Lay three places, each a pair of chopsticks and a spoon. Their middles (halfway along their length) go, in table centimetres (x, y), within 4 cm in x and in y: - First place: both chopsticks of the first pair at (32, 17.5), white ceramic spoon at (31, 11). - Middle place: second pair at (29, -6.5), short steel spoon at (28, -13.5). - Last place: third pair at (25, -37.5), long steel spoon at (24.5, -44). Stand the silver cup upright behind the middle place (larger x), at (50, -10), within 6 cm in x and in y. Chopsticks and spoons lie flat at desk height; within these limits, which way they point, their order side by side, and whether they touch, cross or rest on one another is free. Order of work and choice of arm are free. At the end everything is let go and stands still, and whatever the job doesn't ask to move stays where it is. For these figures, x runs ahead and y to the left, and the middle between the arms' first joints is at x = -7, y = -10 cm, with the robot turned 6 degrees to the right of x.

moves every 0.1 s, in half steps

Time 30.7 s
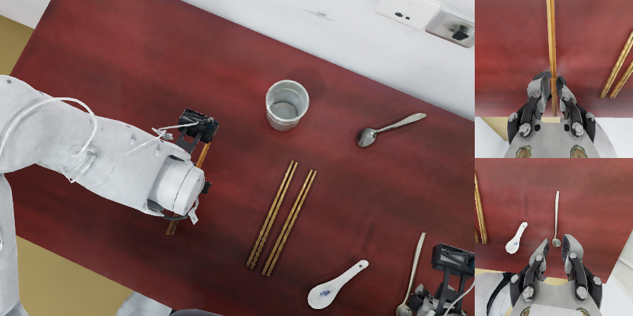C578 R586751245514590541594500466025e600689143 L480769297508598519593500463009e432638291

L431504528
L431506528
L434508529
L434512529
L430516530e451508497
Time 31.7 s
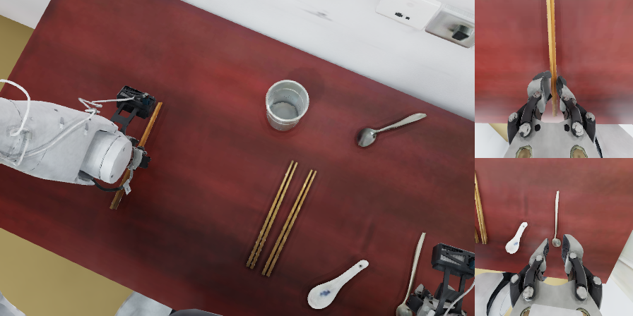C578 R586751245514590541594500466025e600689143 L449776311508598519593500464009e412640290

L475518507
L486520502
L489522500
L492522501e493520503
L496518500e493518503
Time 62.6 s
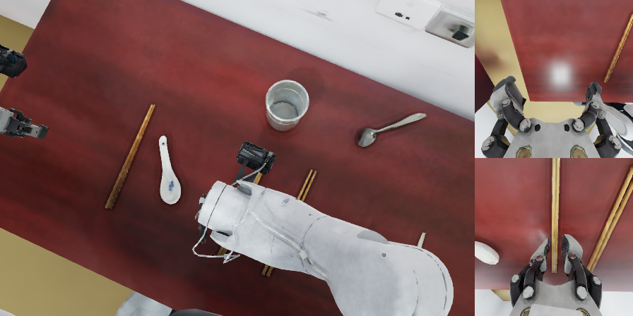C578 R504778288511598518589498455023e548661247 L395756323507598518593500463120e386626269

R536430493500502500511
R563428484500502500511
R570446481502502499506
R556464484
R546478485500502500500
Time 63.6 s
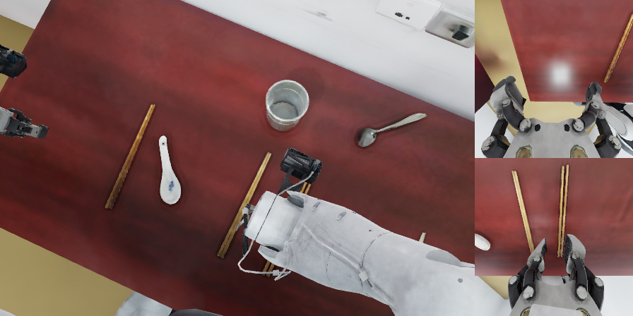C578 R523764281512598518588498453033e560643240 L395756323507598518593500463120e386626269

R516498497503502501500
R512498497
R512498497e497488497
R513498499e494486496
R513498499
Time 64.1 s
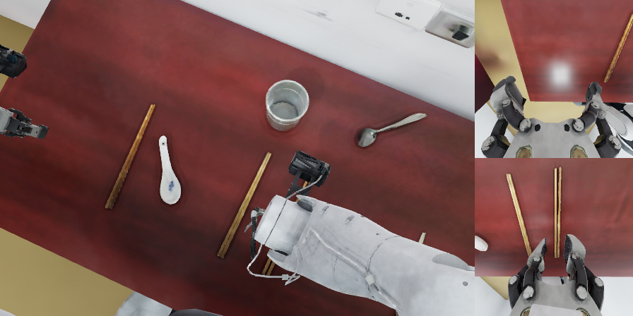C578 R526764280512598519588499452033e561642239 L395756323507598518593500463120e386626269

R508498499
R504498500
hold
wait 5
R500516500
R500532500
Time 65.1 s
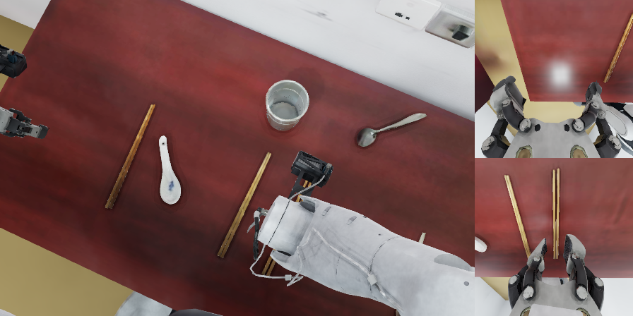C578 R527765280511597519588499452033e562643239 L395756323507598518593500463120e386626269

R501554497
R501566497
R500560496
R498550496
R497532499e507534506
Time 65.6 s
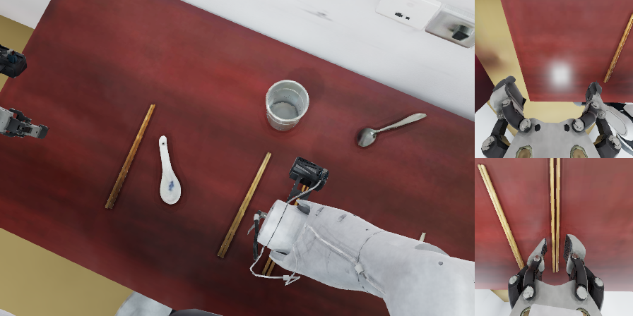C578 R528778280512597519588499452033e560652243 L395756323507598518593500463120e386626269

R498518496e510524502
R497510499
R497508499
R498508501
R497510499
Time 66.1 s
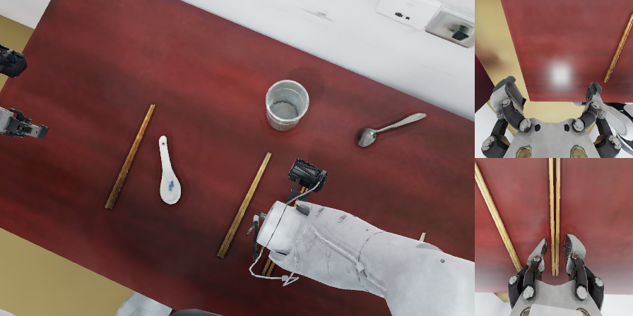C578 R528781280512597519588499452033e561655243 L395756323507598518593500463120e386626269

R497506499498500501466
R499504498498500501466
R500502500499500498480
R500502500499500498492
R497502499500500500492
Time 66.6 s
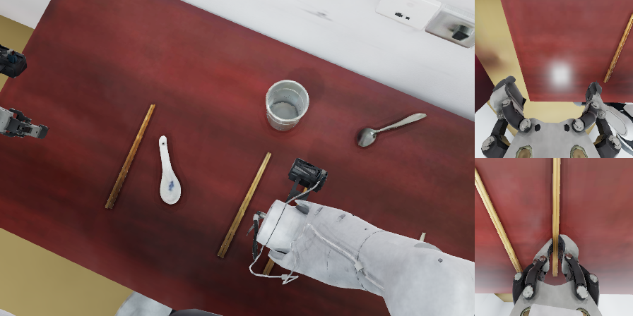C578 R528781280512598518588498452008e561655243 L395756323507598518593500463120e386626269

R497502499500500500492
R497490499
R499478498
R499450503
R502430504
R501452506
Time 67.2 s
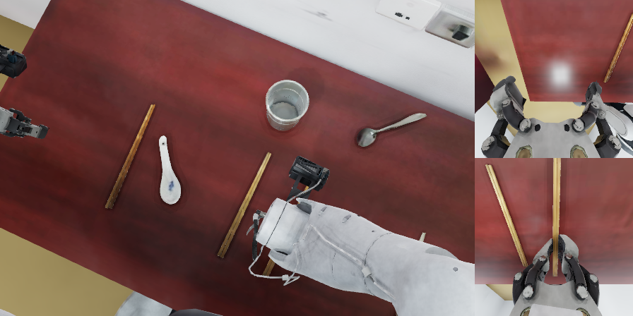C578 R527773280512598518588498452008e562649242 L395756323507598518593500463120e386626269

R501482506e512492493
Re510504498
hold
hold
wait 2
R517488493
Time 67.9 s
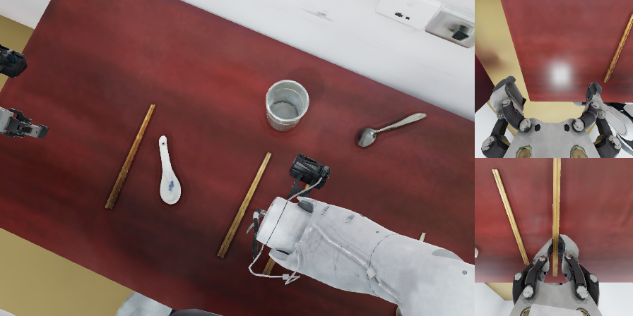C578 R528771280512598518588498452008e564648240 L395756323507598518593500463120e386626269

R532476484
R552476475
R563484470
R556490474
R556494474
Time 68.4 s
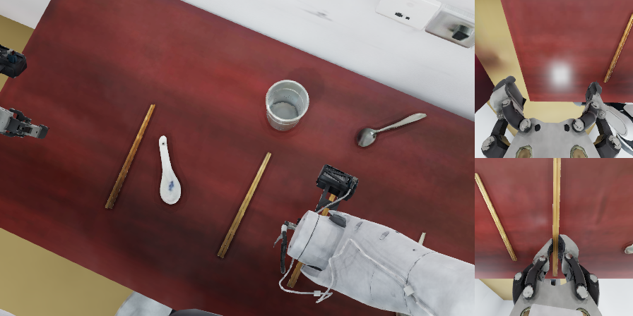C578 R540767274512598519588499453008e572642234 L395756323507598518593500463120e386626269

R561496469e550492465
R557498471e547496469
R553502471
R558504468
R555504472
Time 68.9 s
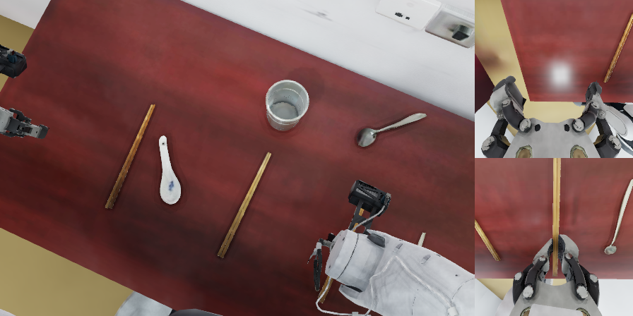C578 R554767267512598519588499453008e582640227 L395756323507598518593500463120e386626269

R555510472
R561514469e540506467
R555514470e537508469
R542520475
R534526479
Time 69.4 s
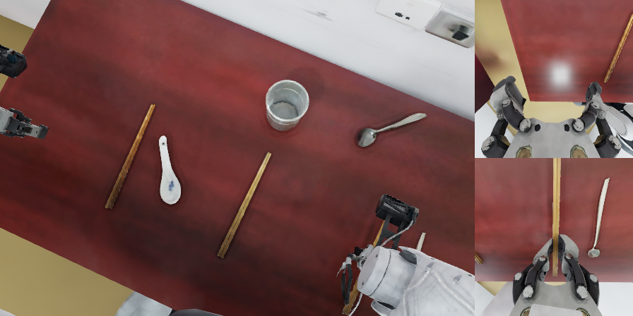C578 R565770262512597519588499453008e589641221 L395756323507598518593500463120e386626269

R534528479
R530524483
R519514488
R510516493
R504518498
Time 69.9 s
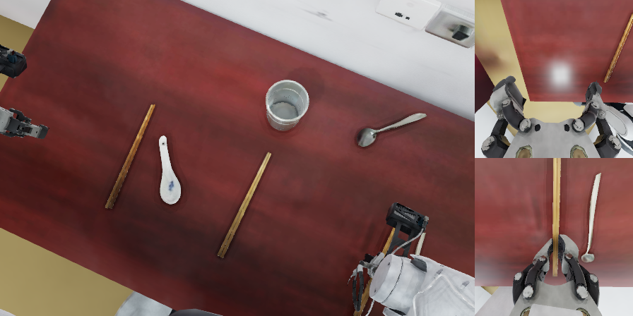C578 R571776258512598519588498452008e591645221 L395756323507598518593500463120e386626269

R503518497
R503514497
R503512497e507514497
R503512497e507514497
R501512497
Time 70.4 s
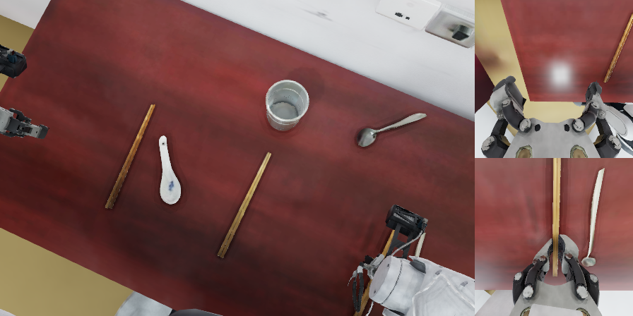C578 R572779258512598518588498452008e592648221 L395756323507598518593500463120e386626269

R500512500
R500508500
R500504500501500502516
R500500500500500500516
R502500499500502500512
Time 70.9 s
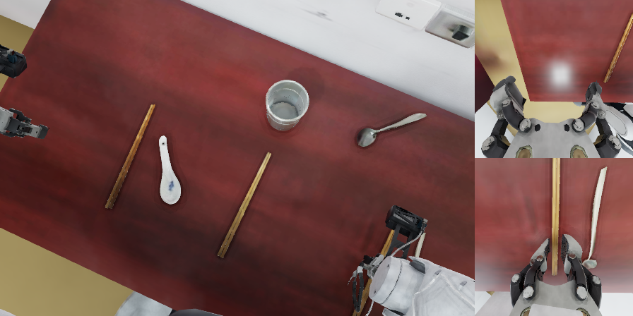C578 R572780258512598519588499452022e592649221 L395756323507598518593500463120e386626269

hold
hold
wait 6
R499476503
R501454506
R509440540505500496540
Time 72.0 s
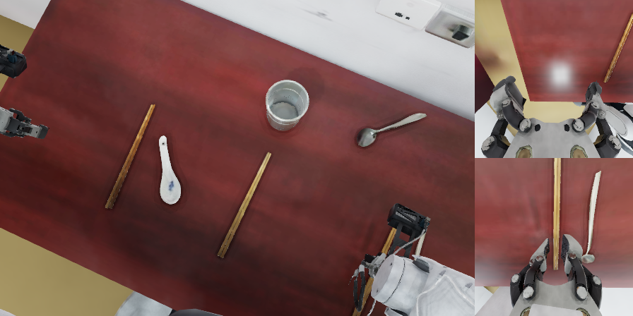C578 R572775259512598518587499451029e592645219 L395756323507598518593500463120e386626269

R513438566508502494540
R511450580513502494540e498484494
R512466578511502495521e500500500
R509478561507504497509
R509484561508502494500
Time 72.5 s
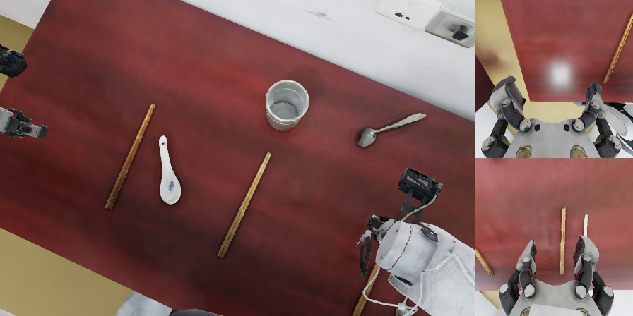C578 R575765276516595526586499449076e591642219 L395756323507598518593500463120e386626269

R510486568508502494500
R508488564507502495500
R508490564507502495500e496518515
R509492566509502496500e496524515
R507494562509502496500
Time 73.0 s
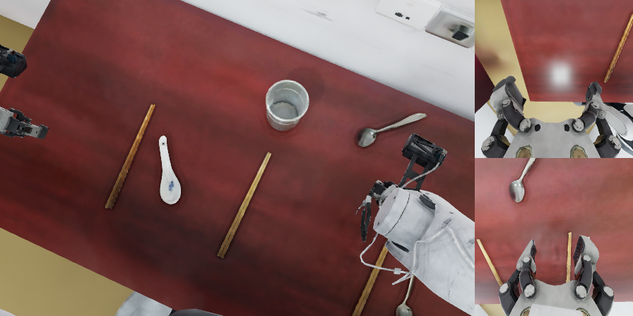C578 R578762293521592533585500447076e588645224 L395756323507598518593500463120e386626269

R508496564507502495500
R508496569507504495500
R508496564507502495500
R507500562507502495500e489532520
R508502569508502494500e489540520
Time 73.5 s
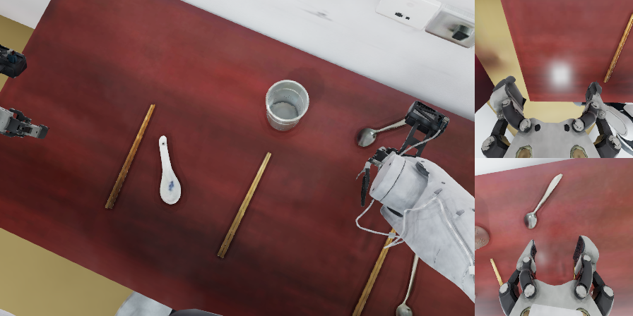C578 R580760310526589538583499445076e584651230 L395756323507598518593500463120e386626269

R506504563507502497500
R506504559507502497500
R507504556507502495500
R505506546505502496500
R501506539506500498500
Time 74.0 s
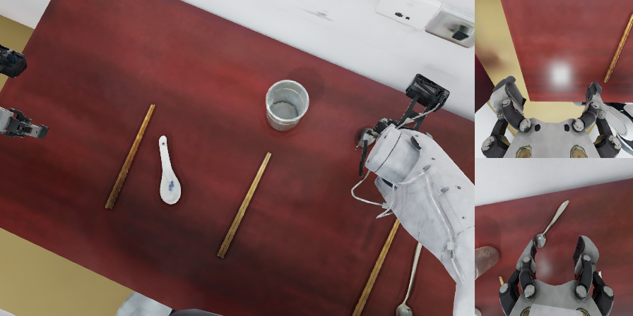C578 R582761323530585543582501443076e579658235 L395756323507598518593500463120e386626269

R502504525
R502506519501500497500
R501508517
R500510515
R501508513502500499500e497520503
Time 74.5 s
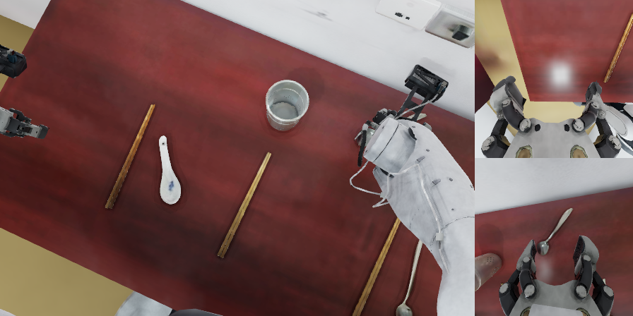C578 R583763328531584545582501443076e576662237 L395756323507598518593500463120e386626269

R500506511e501518502
R500506509
R501506508501502497500
R500506511
R496506506
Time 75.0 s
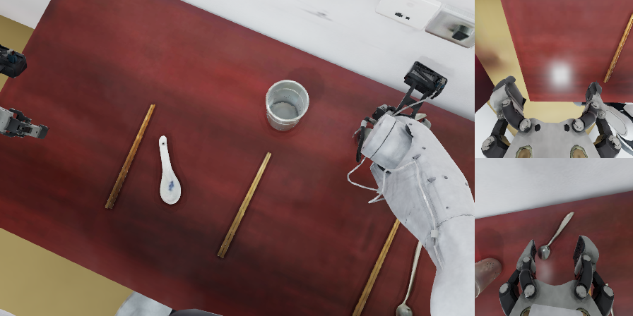C578 R583764331532583545581500442076e575666238 L395756323507598518593500463120e386626269

R499502503
hold
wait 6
R500524500
R500548500
R500562496
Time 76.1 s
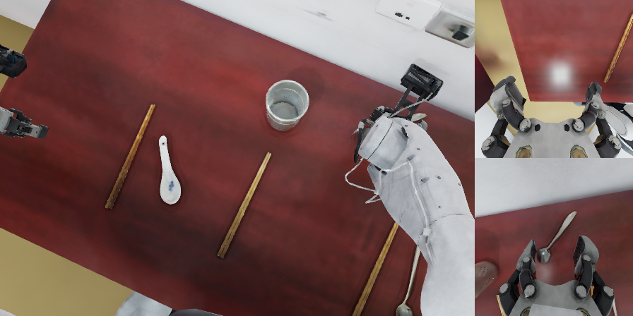C578 R583770331532583545582500442076e573670239 L395756323507598518593500463120e386626269

R501562497
R502546499
R499530498
R500516500
R500512500
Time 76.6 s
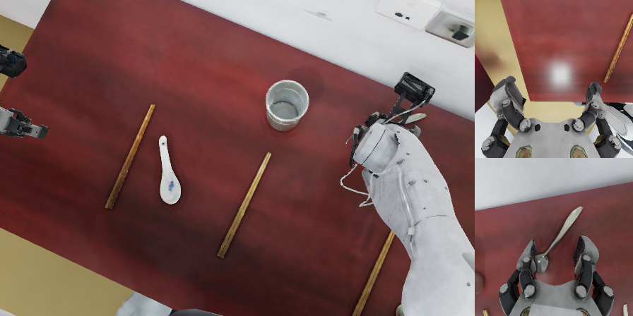C578 R583778331532583545581500442076e570678240 L395756323507598518593500463120e386626269

R500506500500500500460
R499502498500500500460
R500500500500500500460
R502498499500500500460
R503498501500500500468
